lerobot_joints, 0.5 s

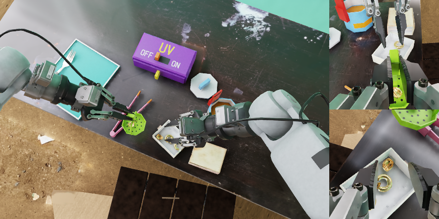R joints 27 71 -89 57 59 12 -57, 542 75 56, -15 68 -71, 93 33 13, 36. L joints -11 -35 57 -66 -56 -5 71, 543 173 122, 4 -85 -53, -100 -6 2, 9. Camera 368 34 863, 28 8 -96, 28 -96 0
{"right_j1.pos": 26.7, "right_j2.pos": 71.0, "right_j3.pos": -88.5, "right_j4.pos": 57.1, "right_j5.pos": 59.3, "right_j6.pos": 11.7, "right_j7.pos": -56.7, "right_grip.pos": 36, "left_j1.pos": -10.5, "left_j2.pos": -35.2, "left_j3.pos": 56.7, "left_j4.pos": -66.1, "left_j5.pos": -56.1, "left_j6.pos": -5.2, "left_j7.pos": 70.6, "left_grip.pos": 9}

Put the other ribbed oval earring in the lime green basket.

{"right_j1.pos": 25.0, "right_j2.pos": 72.2, "right_j3.pos": -87.7, "right_j4.pos": 54.4, "right_j5.pos": 55.3, "right_j6.pos": 14.8, "right_j7.pos": -58.2, "right_grip.pos": 36, "left_j1.pos": -10.5, "left_j2.pos": -35.2, "left_j3.pos": 56.7, "left_j4.pos": -66.1, "left_j5.pos": -56.1, "left_j6.pos": -5.2, "left_j7.pos": 70.6, "left_grip.pos": 0}
